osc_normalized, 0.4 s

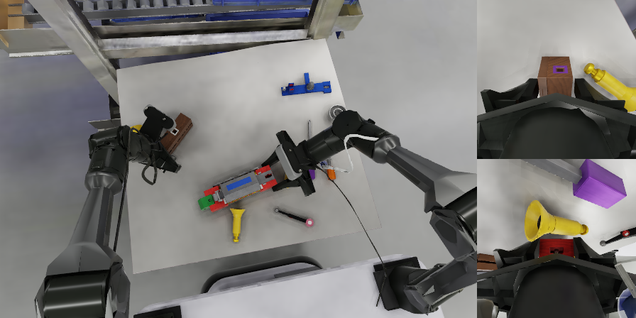R 305 -35 22, -15 70 -70, -98 -20 1, 50. L 415 226 17, 19 -18 -96, 70 72 0, 47. Camera 161 84 750, 27 -6 -96, -19 -98 1

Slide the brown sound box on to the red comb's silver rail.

[0.000, 0.000, 0.000, 0.000, 0.000, 0.000, 0.82, -0.001, -0.003, -0.003, 0.000, 0.000, 0.000, -0.08]
